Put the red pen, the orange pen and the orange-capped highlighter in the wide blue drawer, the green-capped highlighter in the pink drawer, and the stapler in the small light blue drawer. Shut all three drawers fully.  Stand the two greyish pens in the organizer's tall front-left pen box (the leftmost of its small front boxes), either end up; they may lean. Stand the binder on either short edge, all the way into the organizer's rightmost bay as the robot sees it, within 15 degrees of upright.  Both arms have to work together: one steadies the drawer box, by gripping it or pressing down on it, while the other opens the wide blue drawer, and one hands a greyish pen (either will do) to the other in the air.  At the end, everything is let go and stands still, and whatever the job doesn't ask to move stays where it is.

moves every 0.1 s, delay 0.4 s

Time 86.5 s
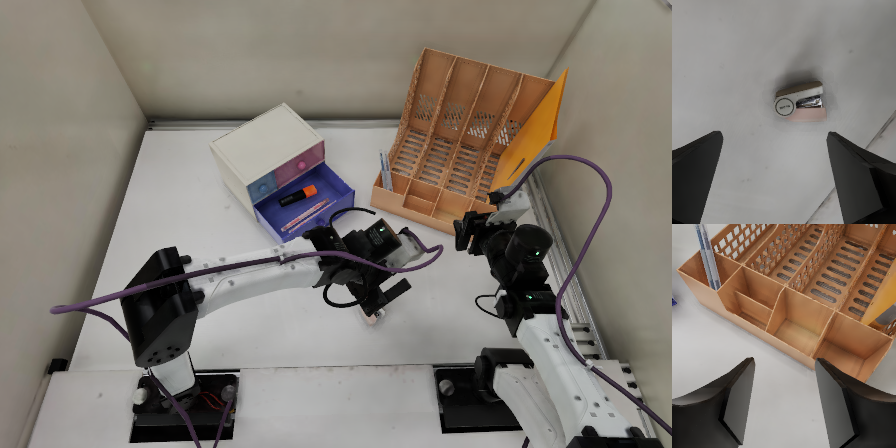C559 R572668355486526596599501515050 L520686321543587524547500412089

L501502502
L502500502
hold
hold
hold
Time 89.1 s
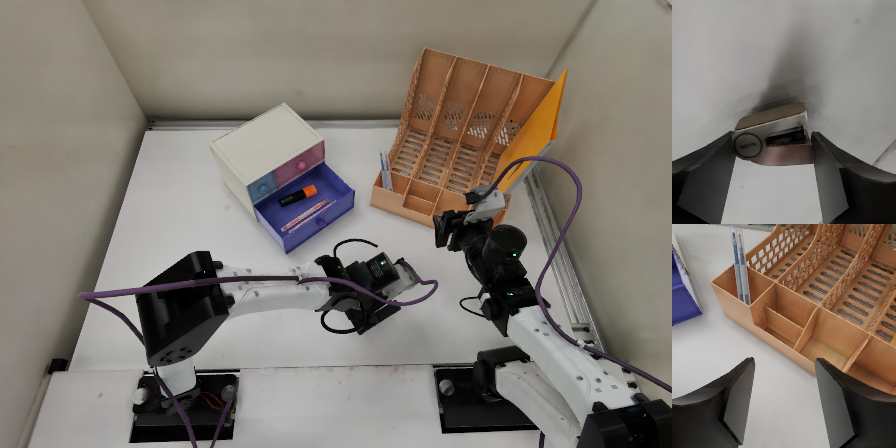C559 R558669359476519595597499524050 L515700316537590521546501411062

R414518513503483504500 L413480494493505505490
R414517516503484503500 L417478494494506504490
R415522515501484502500 L420476493494507502490
R427520519499488501500 L422477492495507501490
R439516524498491500500 L424478492494507500490
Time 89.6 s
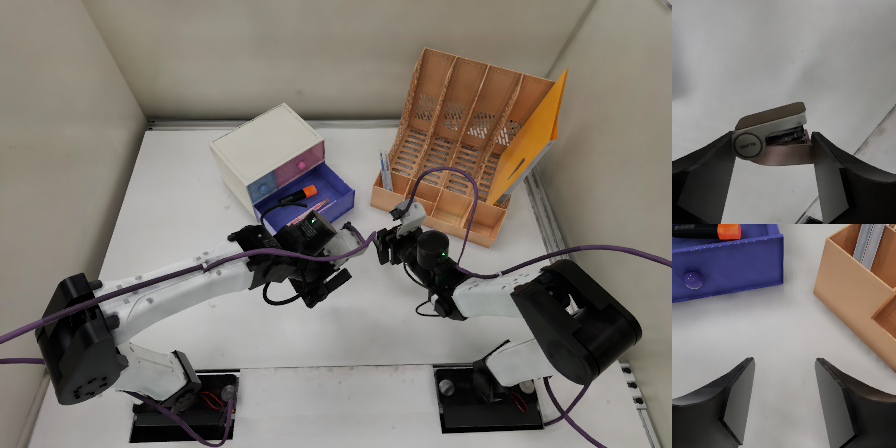C559 R526691360454530584587499548050 L489681324540588525551501414062

R452505531499496500500 L429475495496505499490
R460501534 L434471500498504498490
R463502534498499499500 L446469504501502497490
R465504533497499498500 L455471505502501497490
R464504535497499498500 L468478505501500497490
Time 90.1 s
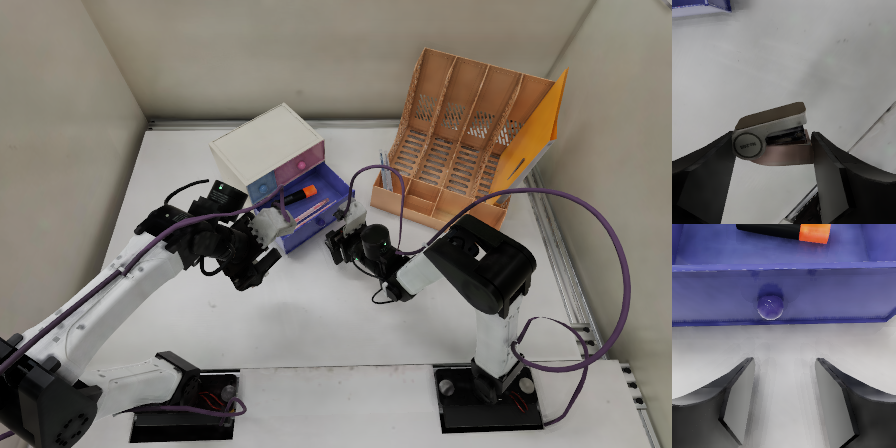C559 R498703367441532574578500562050 L456673329536590525556500417062

R464503535497499498500 L476482507500497497490
R465501536498499499500 L489487503500499496490
R466499536 L498489499500501496490
R471497530499499500500 L505491495500503496490
R476495525500499500500 L507491495499503496490
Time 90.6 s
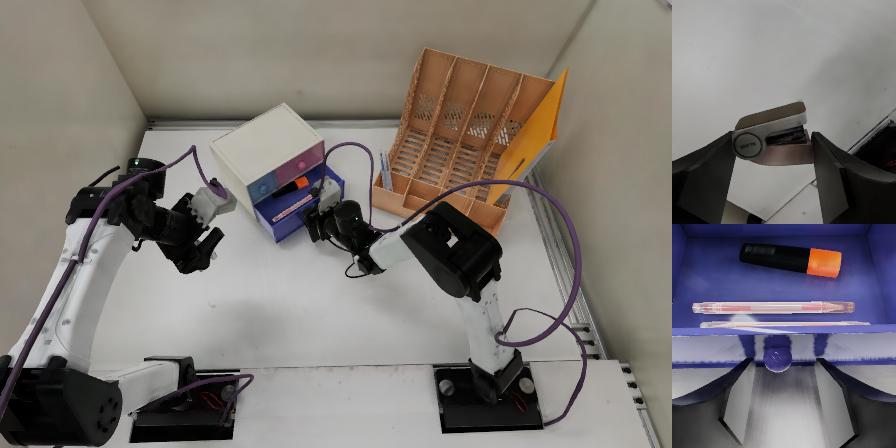C559 R484703382441532574578500562050 L433665334533590530564503423062

R482493519501499501500 L507491496500503496490
R484490517502499502500 L506491496500503496490
R489491512 L506492496500503496490
R492491508 L506492496500502496490
R503490498502501502500 L506492496500502496490
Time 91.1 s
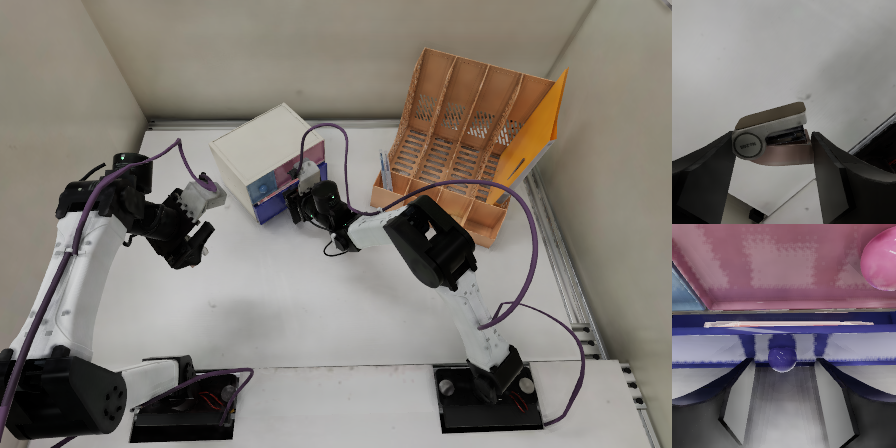C559 R473703394441531574578500563050 L430664335532590531566503425062

R512488490502502503500 L506492496500502496490
R520487467498503499500 L506492496500502496490
R525479448494505495500 L506492496500502496490
R509456439493504494493 L506492496500502496490
R490442438493503493493 L506492496500502497490
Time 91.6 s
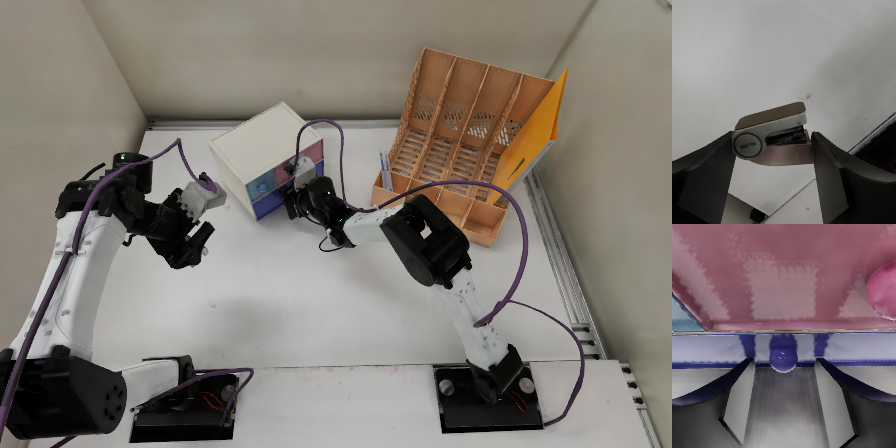C559 R471703396440531574578500563050 L430664335532590531565503424062

R467435455497500498491 L504494497
R461441472499499500500 L503497498
R467458499501500503500 L502498498
R476472515503502504500 L501498499
R488488514501503503500 L501498499
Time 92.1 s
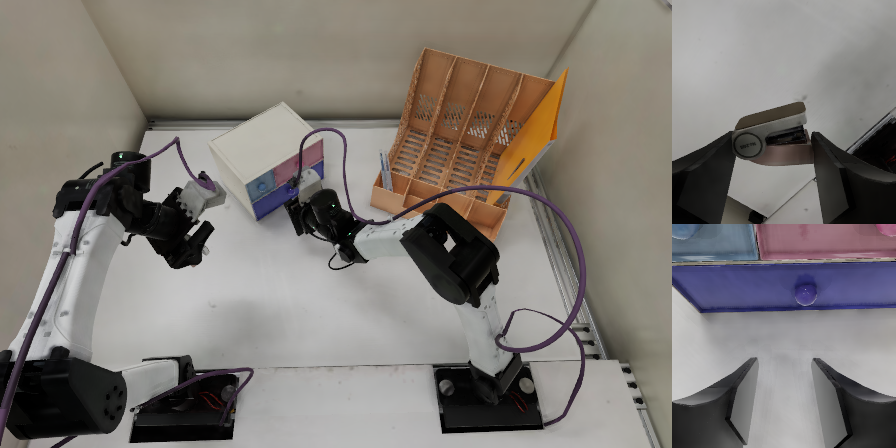C559 R475695378443539572578499562044 L431662335535589530564501423062

R495502509 L501498500
R500504504
R500497504
R500494504
R500494504
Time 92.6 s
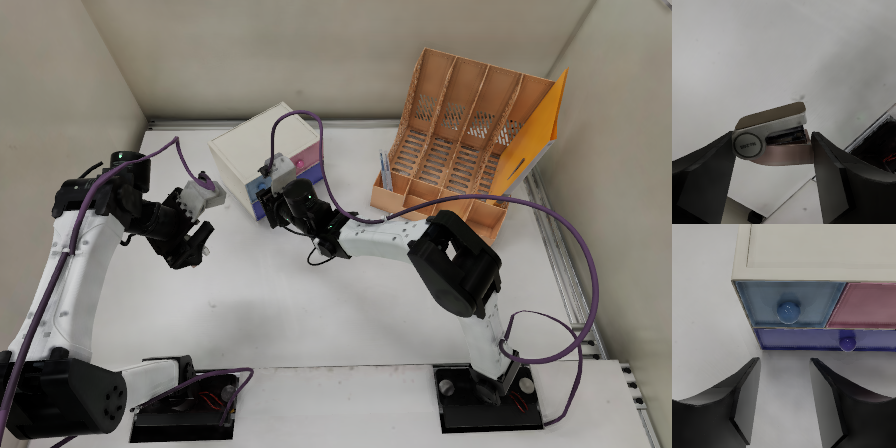C559 R462681376438533571576501565041 L431662335535589530564501423062

R500494504
R500494504
R500494504
R500494504
R500495503
R500499502
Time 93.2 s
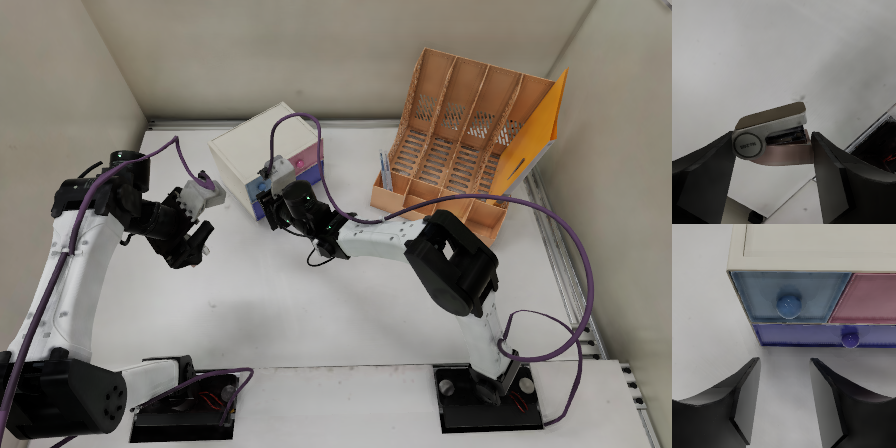C559 R462682376439535571576501565041 L431662335535589530564501423062

hold
hold
hold
hold
R496505506500499498500
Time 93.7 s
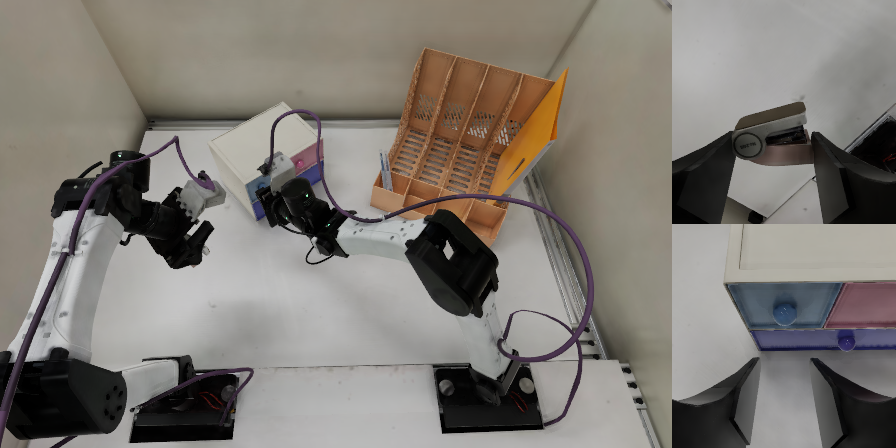C559 R462681377440534573577501563041 L431662335535589530564501423062

R491510511499499497500
R487511517
R486512518499499497500
R486507516500499498500
R486500514501499500500
R491498507501498500460
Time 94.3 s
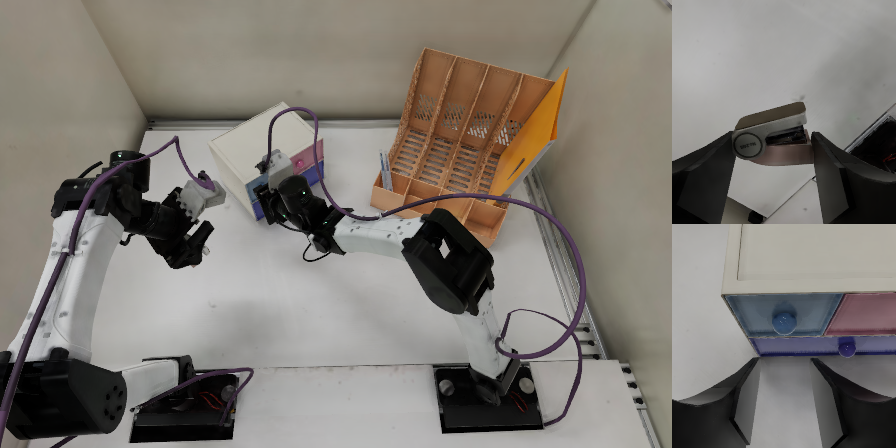C559 R460681380441534573578501563041 L431662335535589530564501423062

R495498502501498500460
R498499500501498499474
R499499500501498499485
R499499500501498499485
R499499500501498499485
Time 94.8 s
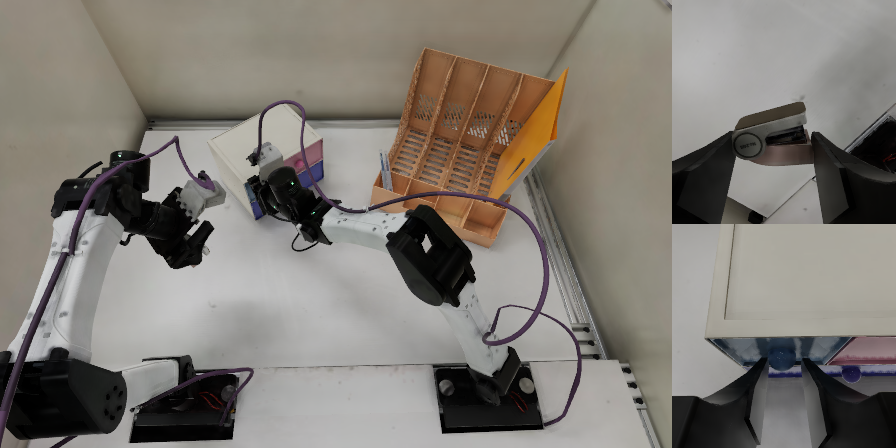C559 R456683386442535573578501562022 L431662335535589530564501423062

R505493493503499501490
R512487485504500503490
R523487473504500503490
R531481462504500503500
R531469456506499506500
R530461455507499508500
R500500500500500500500
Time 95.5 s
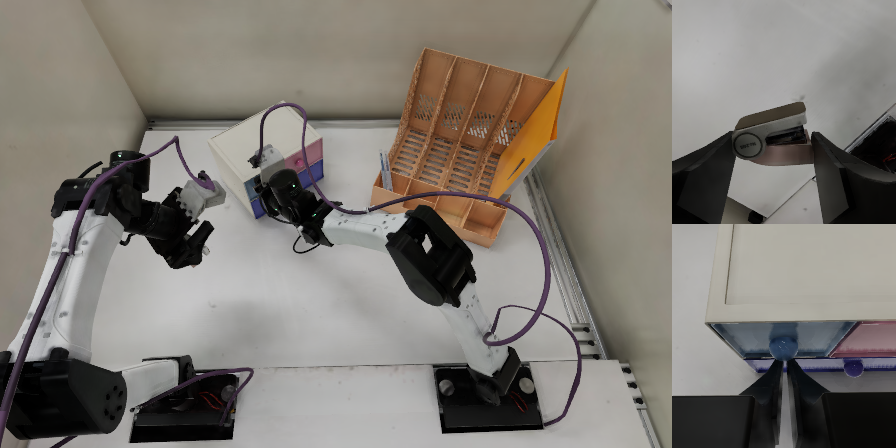C559 R458686384442536573579501562001 L431662335535589530564501423062

R500500500500500500500
R495507506
R510515492497499497500
R507504492
R505499494
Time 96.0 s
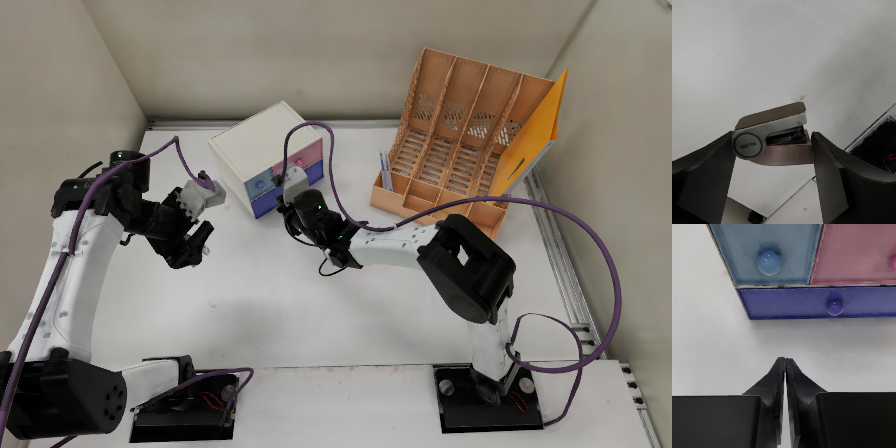C559 R468683374443535574579500561000 L431662335535589530564501423062

R504499494
R503499496
R501500498500500500500
R500500500
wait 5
R495497503500499499518
R489494506499498499518
R482489511500498500534
R479488513500497500519
R481493513500497500517
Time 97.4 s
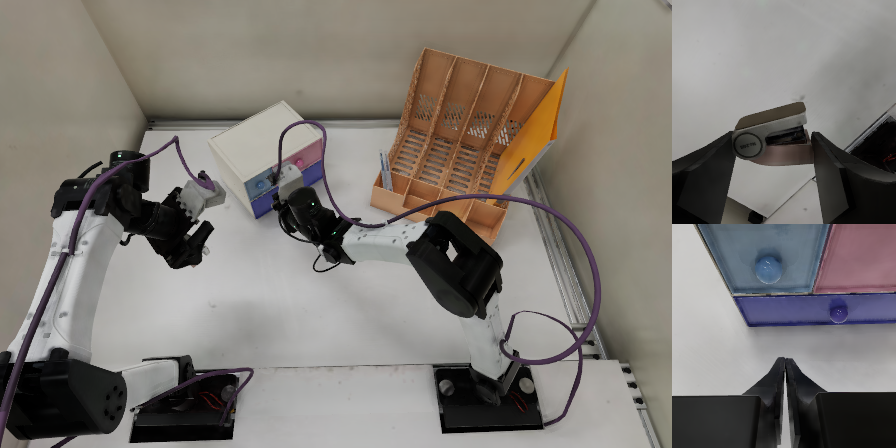C559 R467686375444538574580500561001 L431662335535589530564501423062

R484498513499497499505
R487502511
R489505510499498498500
R489503509500498499500
R488501508
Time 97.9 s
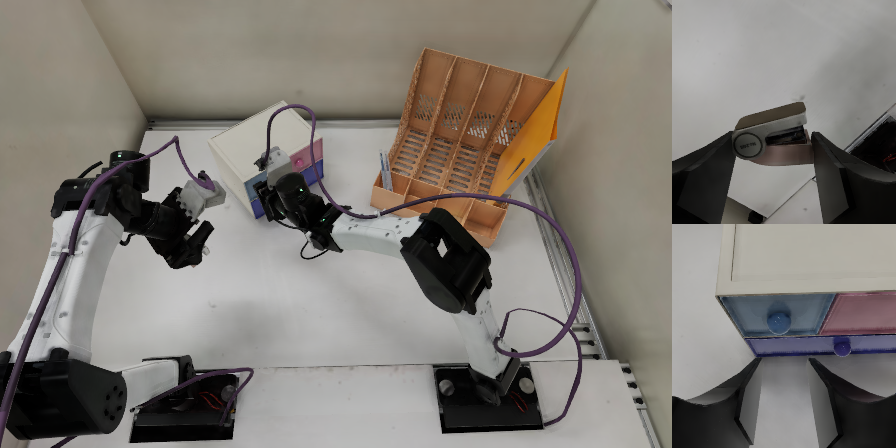C559 R460680381443534575580501560038 L431662335535589530564501423062

R491501505
R495501502
R498503499
R498502498
R498502498
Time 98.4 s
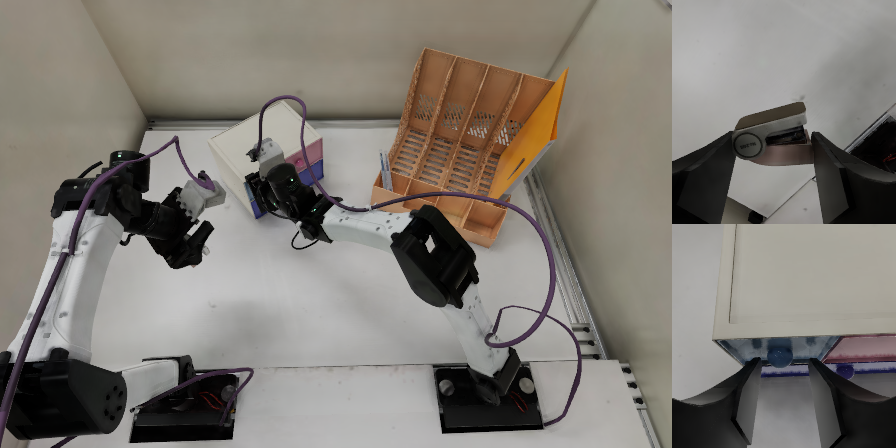C559 R456679386443534575580501560039 L431662335535589530564501423062

R497502498
R497501498
R497501498
R497501498
R497502498
R497502498
R498502498
R499502498
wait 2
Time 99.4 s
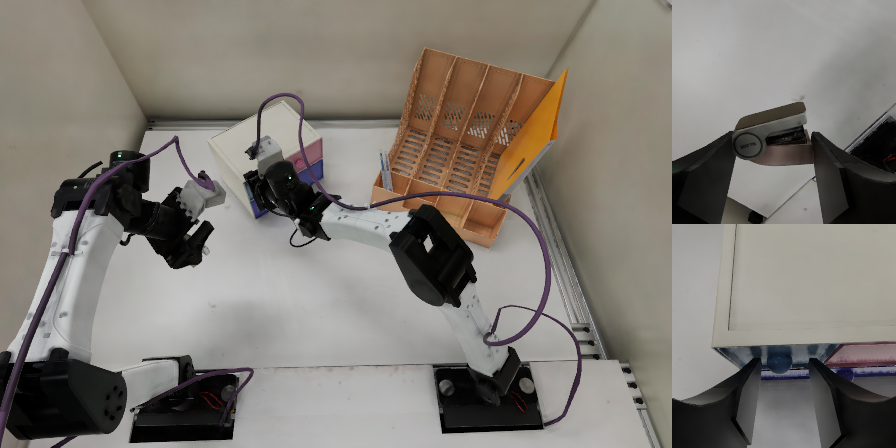C559 R456679387443534575580501560039 L431662335535589530564501423062

hold
R500498500501499500493
R499496499501499500493
R499496499501500500463
R500496500501500500467
R500496500501500500479
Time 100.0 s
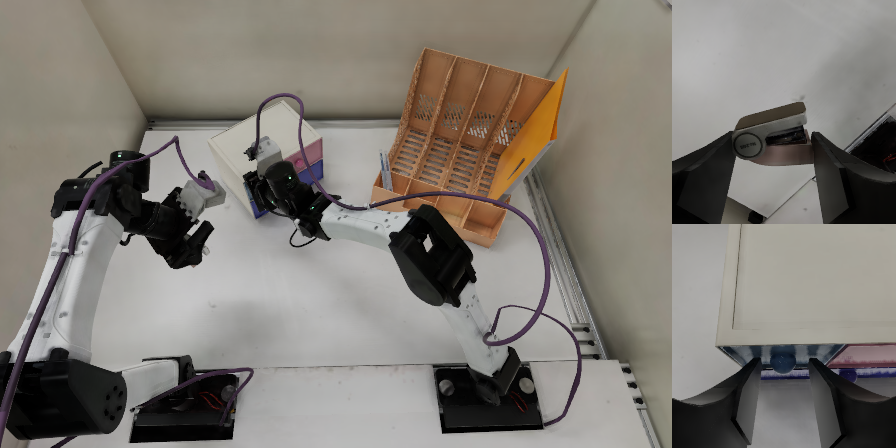C559 R455680386442535574579501561039 L431662335535589530564501423062

R500496500501500500481
R500496499501500500481
R500496500501500500481
R500496500
R500496500
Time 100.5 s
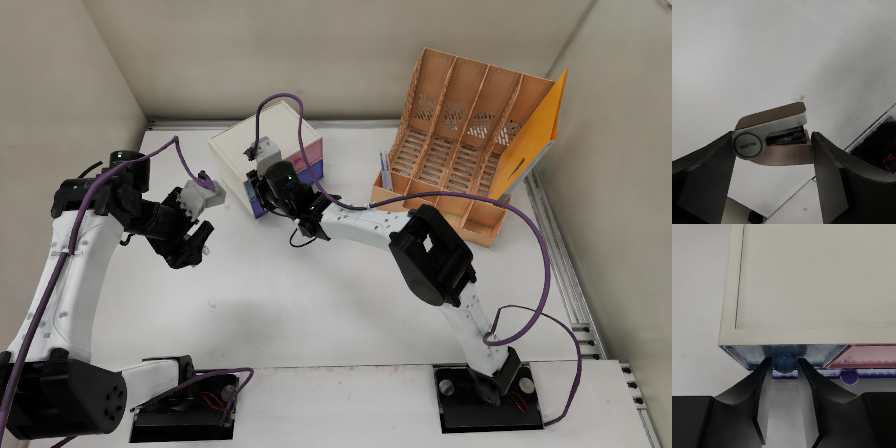C559 R455680386442535573579501562020 L431662335535589530564501423062

R504493494502500502490
R508489490503501503490
R515489481503501503490
R522488474502501503490
R527489467
R529489464
R531490462501502502490
R531491461501503501490
R530493463501503501490
R529494465500503501490
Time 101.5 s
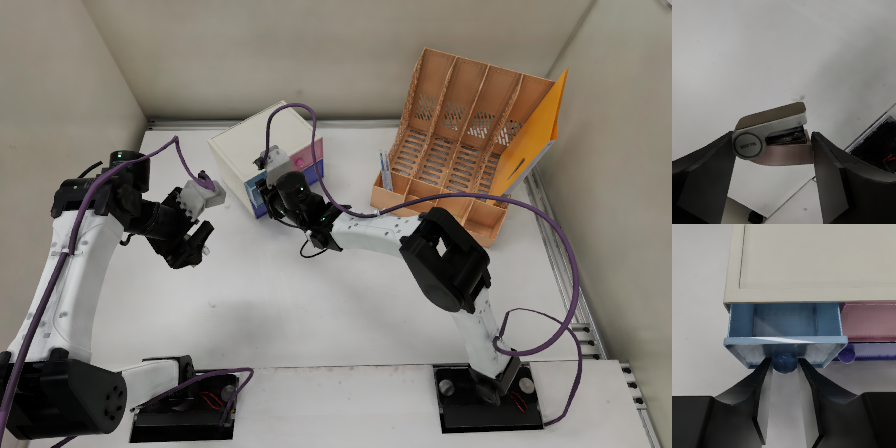C559 R461680379440533573578501563020 L431662335535589530564501423062

R526495469501503501490
R523496472
R520497476500502500490
R518498477
R513498483
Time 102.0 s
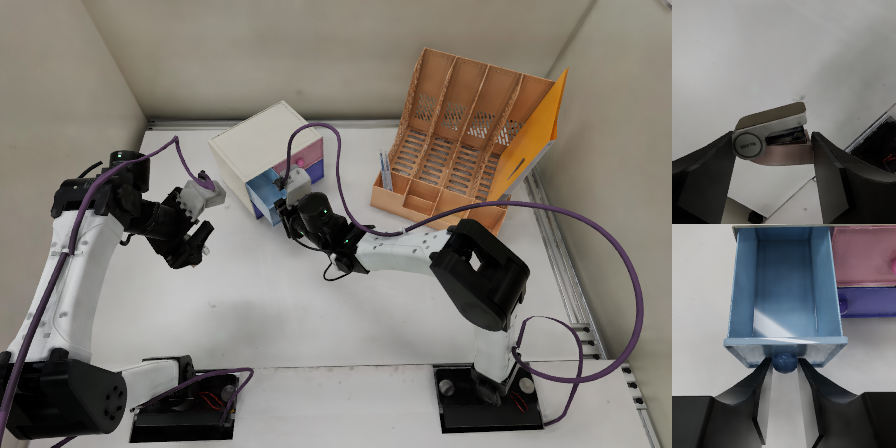C559 R472680367440534573578501563020 L431662335535589530564501423062

R509498487
R507497491500502500521
R506497492500502500521
R506498492500502500520
R505497492
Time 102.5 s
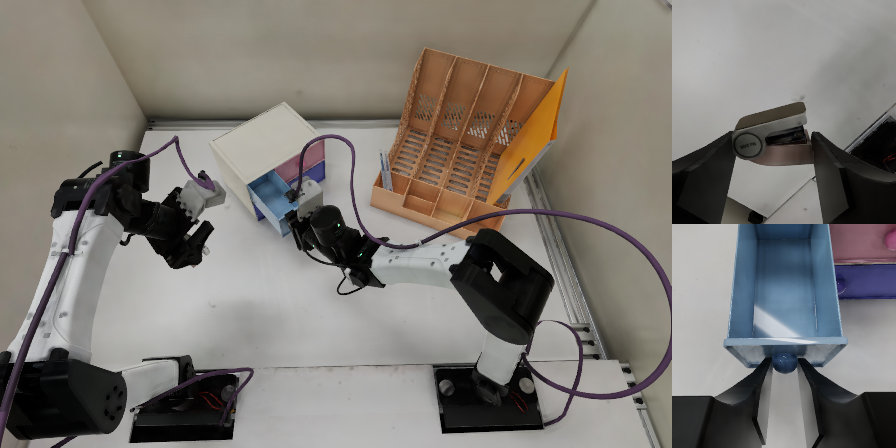C559 R477680360441534573578501563020 L431662335535589530564501423062

R505497492
R505497492
R505497492
R514497483501502501500 L504498510500496502490
R522496474501503502500 L508496519500491503490
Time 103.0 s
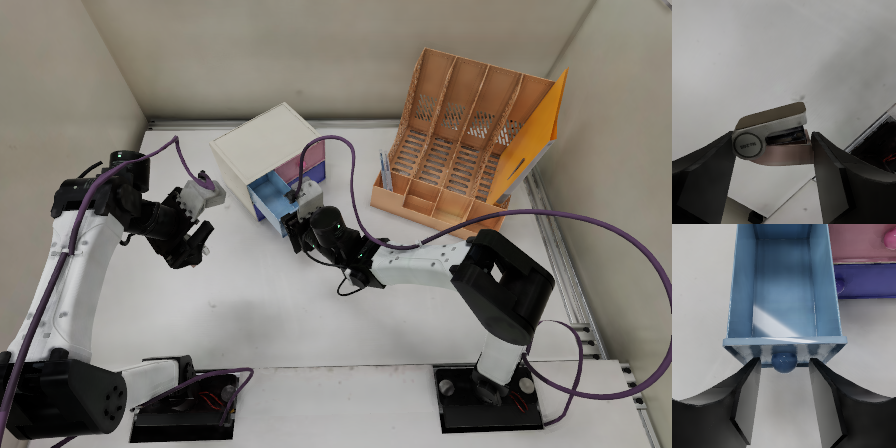C559 R477680360441535573578501563040 L431662335535589530564501423062

R524498471501502502500 L522492536499491506490
R520496474501501503500 L533491549499491508490
R510495485501501504500 L541490557498494510490
R505497493501501503500 L543491557498495510490
R500496499501501503500 L542490555498495510490
R499496501501501503500 L541491551497496511490
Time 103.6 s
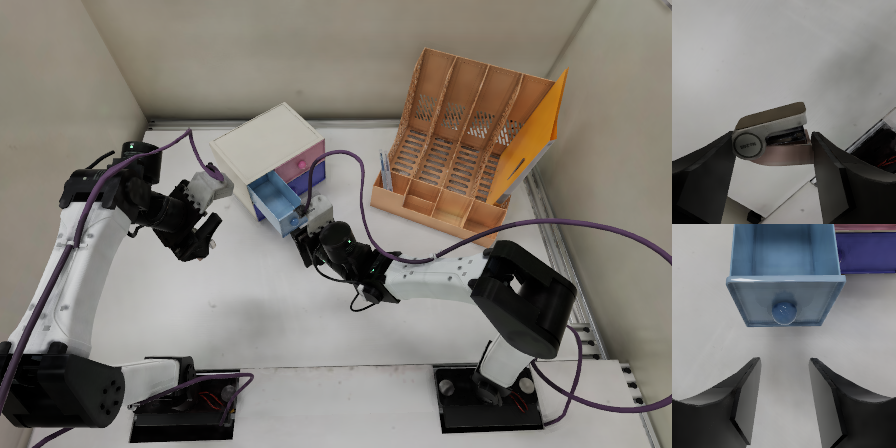C559 R483681352442537573578499562040 L436659339533589530565501424062

R499497501501501503500 L538493548499497509490
R499497501501501503500 L536496546501499507490
R499497501501501503500 L522506530501499505490
R499497501500501503500 L511513517500499504490
R499497500500501503500 L501515504499498504490
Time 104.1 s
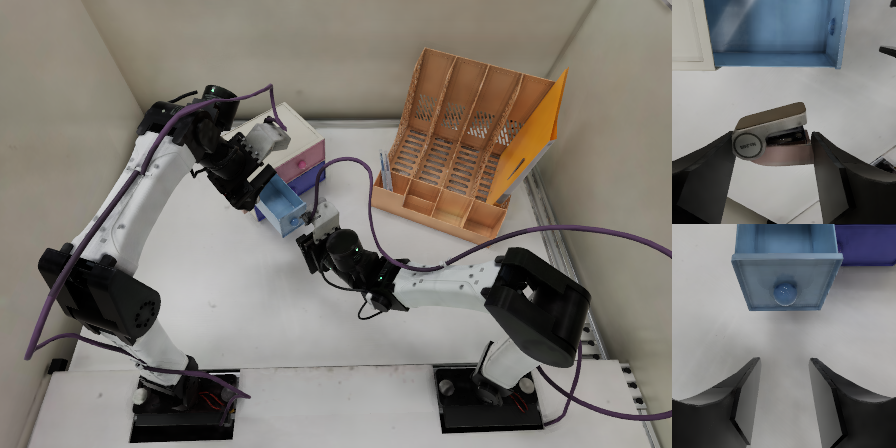C559 R486681349442536573578499563040 L457653363527591530563507422062

R500498500 L498511502499498503490
R500498500 L498511502500498503490
L499509503500498503490
R499498500 L499508503500498503490
R499497500 L499506504501498503490
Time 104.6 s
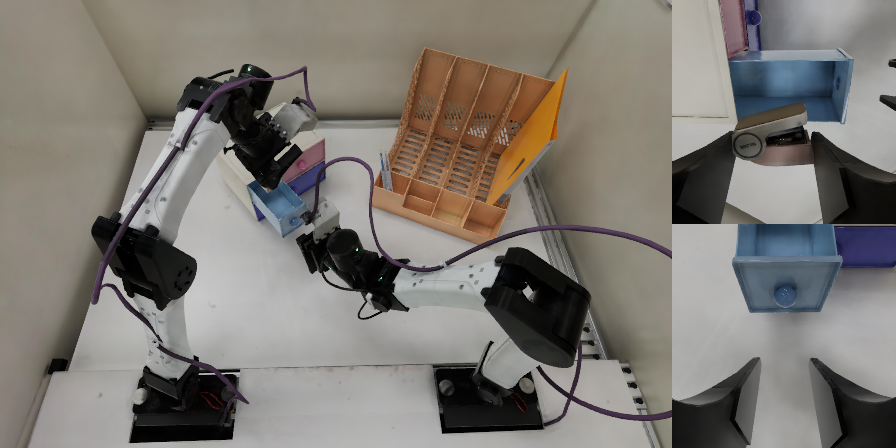C559 R485681349442536573578499562040 L466653373526591531561510421062

R500498500 L499506504501498503490
L499506504501498503490
L499506503501498503490
R500498501 L499506503501498503490
R499498501 L499506503
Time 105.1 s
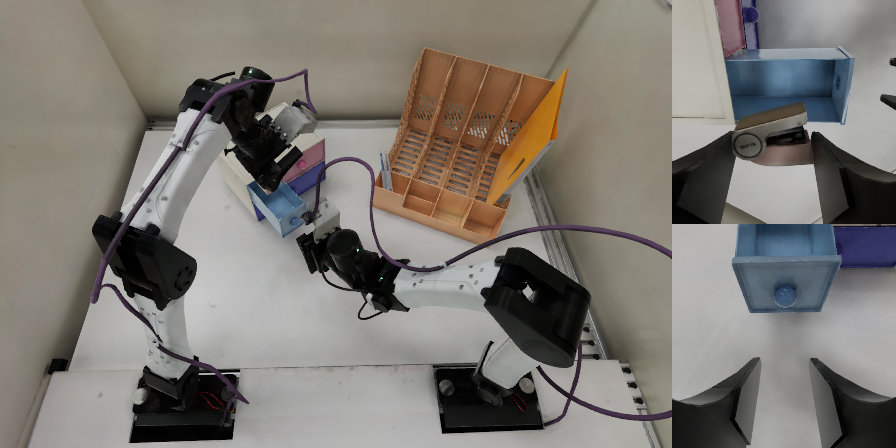C559 R485681349442535573578500562040 L466654372526592531561509421062

R499498500 L499506503
R499498500 L499506503
L499506502
L499505502
L503515513504497500490
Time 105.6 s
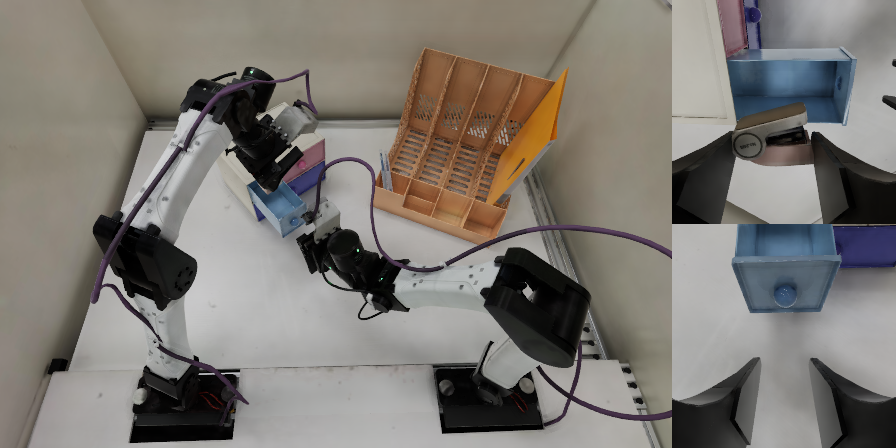C559 R485681349442535573578500562040 L466654373524592531561510422062

L507524523508496499490
L508536523508496499490
L509535520509497498490
L507531514508498498490
L506528509507498499490
L502523502504499500490
L499521495501499502490
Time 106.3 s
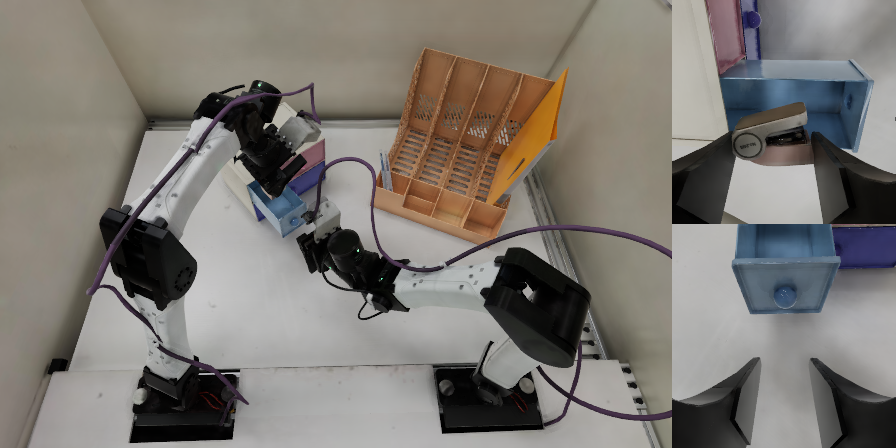C559 R485680349442535573579501562040 L467665375523592531562510423062

L498510496501499501514
L498501499502499501509
L499495502504499500508
L499494502504499500500
L499494501503499500500
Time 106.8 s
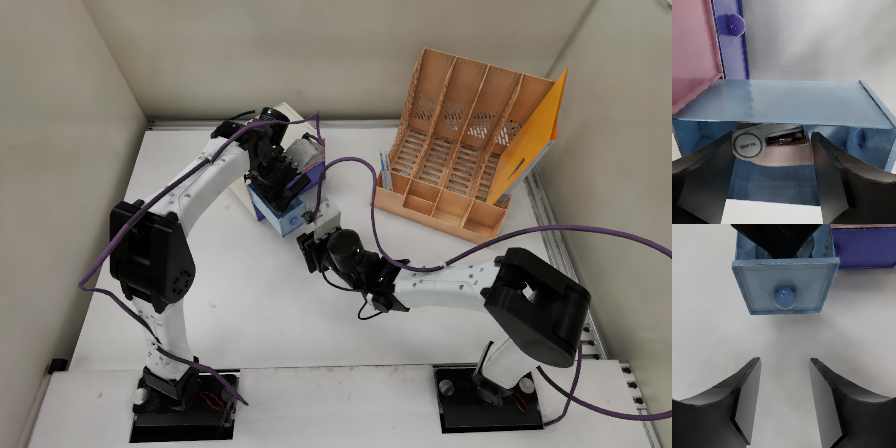C559 R485680349442535574579501562040 L468679375522593529562509422062

L498495500503499500500
L493487488497499503500
L488479477492499505500
L489458477492498505505
L492441483495498503505
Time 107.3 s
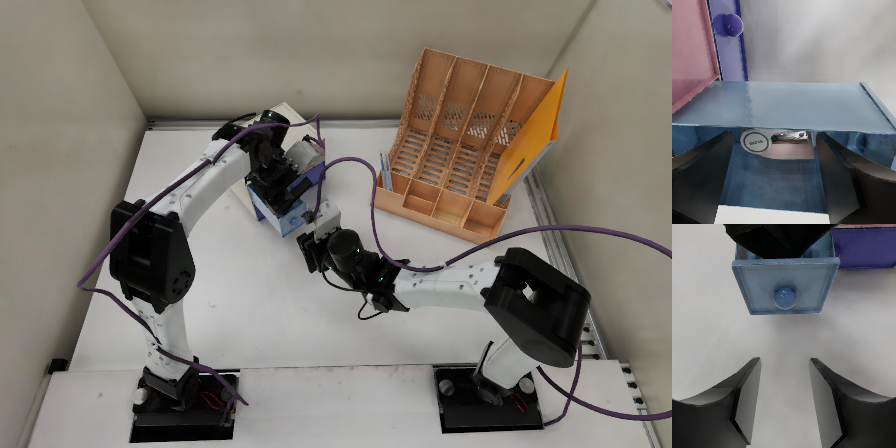C559 R485680349442535574579501562040 L468679375522593530562510422070

L494433489502495498507
L493438490506493494500
R493501507500499500500 L478465470504489491500
R485502514500497499500 L466475455506486487500
R477503525500497499500 L453483435505485486500
R469505533499497498500 L450485431505484486500
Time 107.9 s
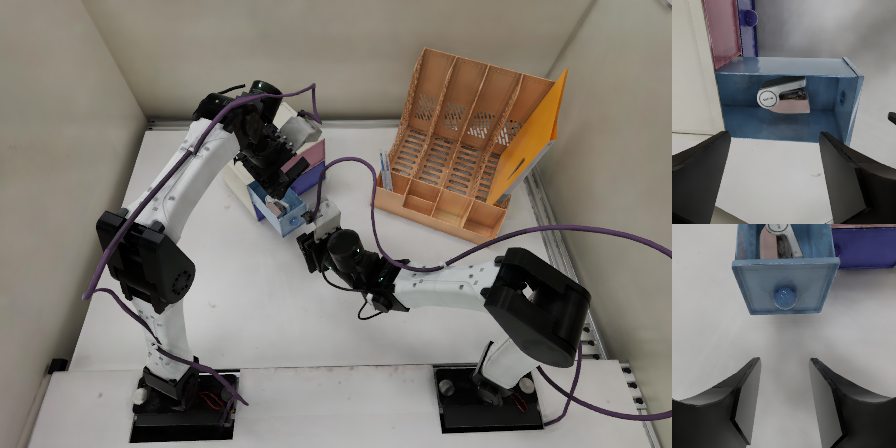C559 R485680349442535574579501562040 L467659373523592532564511424076

R469508540499498497500 L458490442504487488500
R470510540498498496500 L466500451501489491500
R471512539498497495500 L476507468499492494500
R471513539498497494500 L481510477498493496500
R471513540498497494500 L490509488498496498500
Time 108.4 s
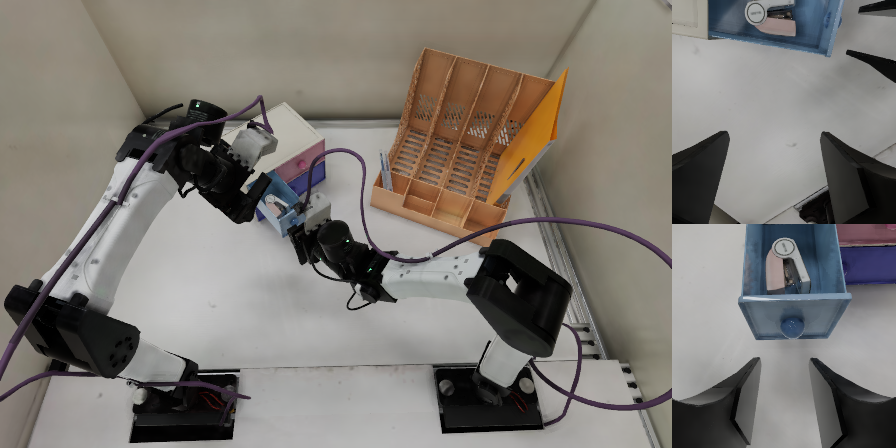C559 R479679355441533573578502562040 L451651351528587540576506435077

R471514540497498494500 L495508494497498499500
R471513539498498495500 L499508497497499499500
R473512538498498495500 L500508498497499499500
R478511532499498496500 L500508498497499499500
R483510527499498497500 L500508498497499499500
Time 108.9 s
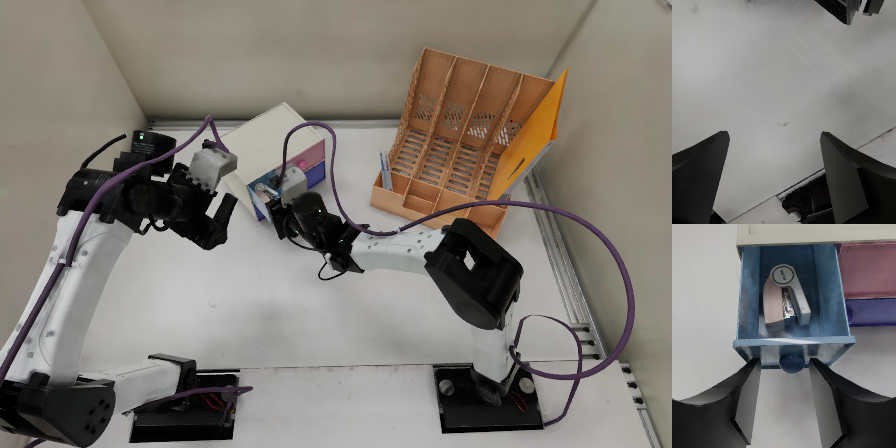C559 R467679370441533574579502562040 L442649340529584546582503443077

R488508521500498497500 L499508498497499499500
R489505519500498498500 L499508498497499499500
R493506515 L499507498
R496507512 L500506499
R504504502501499500500 L500506499
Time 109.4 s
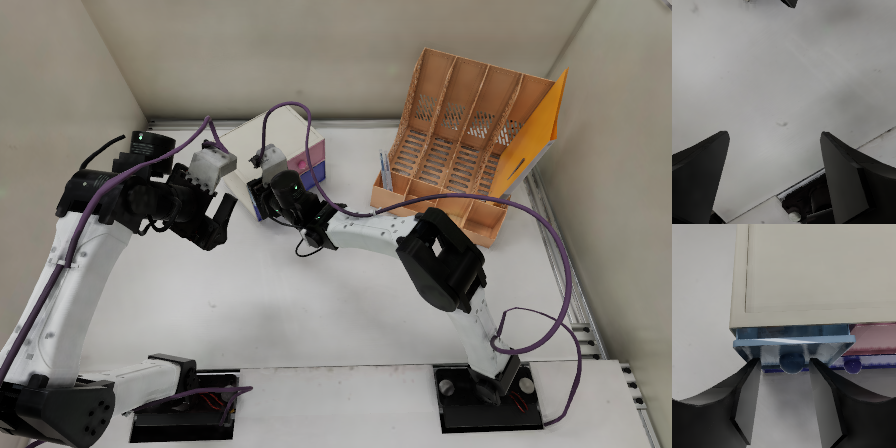C559 R457679382442533574579502561040 L442649340529584546582503443077

R510499495503499501500 L500506499
R527498480502498500511 L500506499
R543492466501498499511 L500505499
R548474468502498500529 L500504499
R544459476504497502521 L500503500
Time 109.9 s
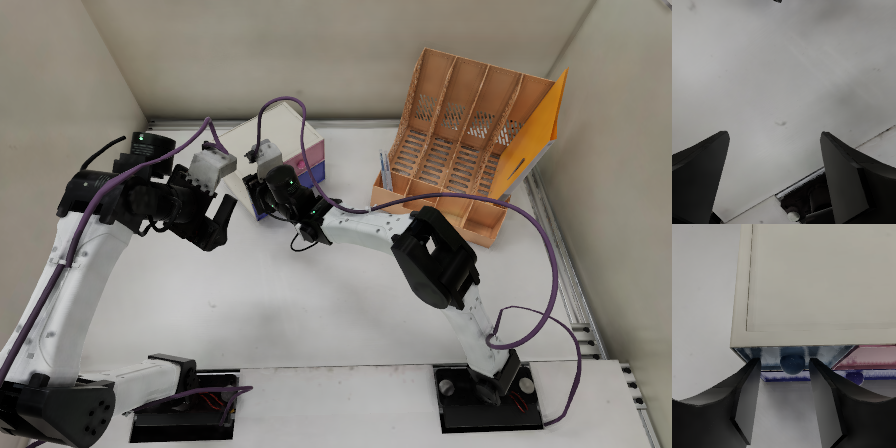C559 R455679384441533574579502562040 L442650339529584545582502443077

R532460489505498503524 L500502500
R526475496503499502510 L500503500
R516493501501499499507 L500502500
R509504501 L500502500
R504506501500498497500 L500502500
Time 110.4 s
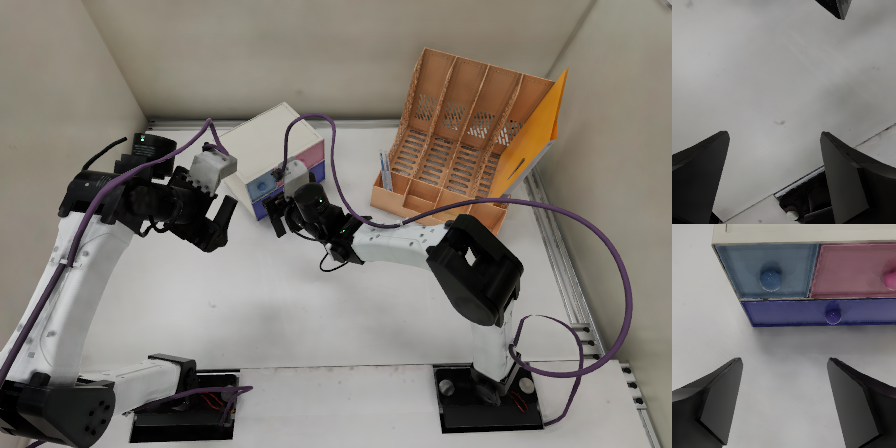C559 R472677371442536573579501562072 L442651339529585545582501443077

R503506501500498498500 L500502500
R503505501500498498500 L500502500
R503505501500498498500 L500502500
R502503502500498498500 L499502500
R502503502500498498500
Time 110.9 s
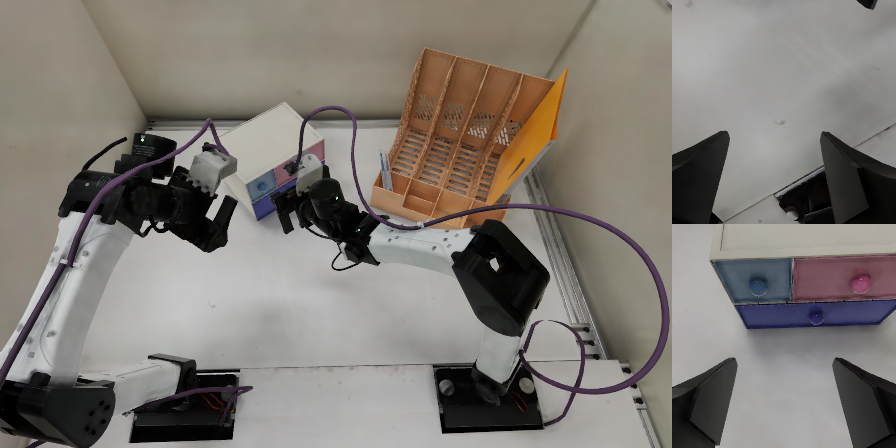C559 R476672371442533575579502561080 L442651339529585545582501443077

R502503501500498498500
R502503502500498498500
R502503501500498498500
R502503502500498498500
R502503502500498498500
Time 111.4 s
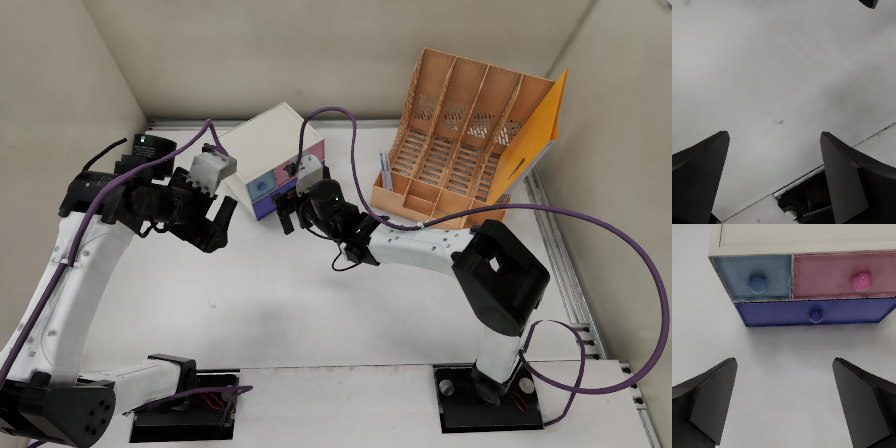C559 R476673371442533575579502561080 L442651339529585544583501444077

R502503501500497498500
R502503501500497498500
R502503502
R503503502
R503503502
R503503502
R503503502
R503503502
R503503502
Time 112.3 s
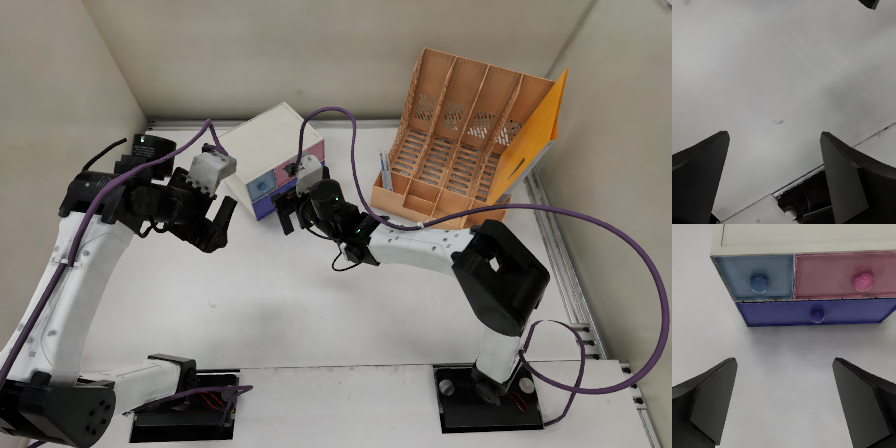C559 R476673370442533574579502561080 L442651339529585544583500444077

R502503501
R501502500
R500502499
R500502499
R501502499
R501502499
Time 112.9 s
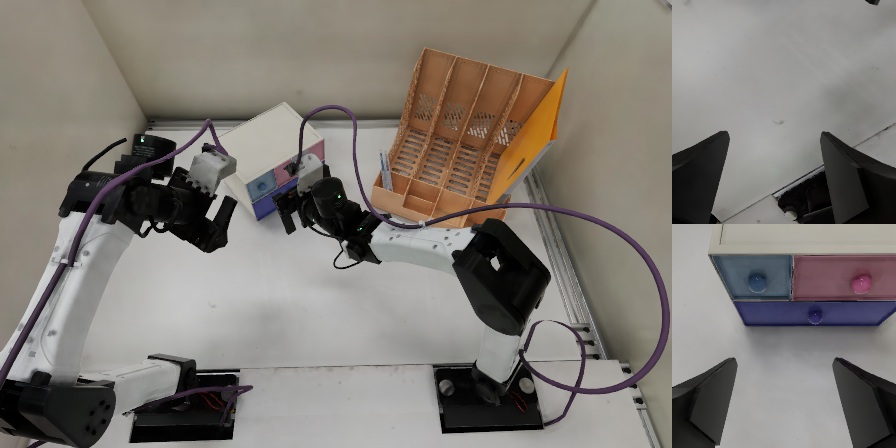C559 R477673371441534573578501563080 L442651339529585544583500444077

done
